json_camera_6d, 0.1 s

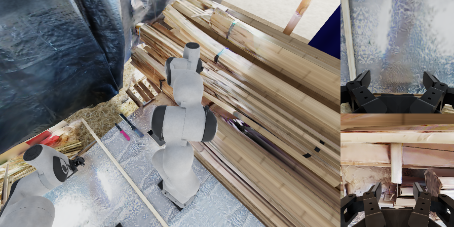R 112 -175 1110, 1 50 87, 71 61 -36, 52. L -519 312 914, 0 51 86, -72 59 -35, 85. Camera 1156, 0 -51 -86
{"right": {"position": [0.112, -0.175, 1.110], "rotation": [0.708, -0.614, 0.348, 0.706, 0.612, -0.356], "gripper": 0.052}, "left": {"position": [-0.519, 0.312, 0.914], "rotation": [0.689, 0.625, -0.367, -0.725, 0.595, -0.348], "gripper": 0.085}}

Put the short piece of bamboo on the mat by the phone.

{"right": {"position": [0.111, -0.175, 1.115], "rotation": [0.699, -0.615, 0.364, 0.715, 0.601, -0.356], "gripper": 0.052}, "left": {"position": [-0.520, 0.310, 0.915], "rotation": [0.689, 0.625, -0.367, -0.725, 0.596, -0.346], "gripper": 0.085}}
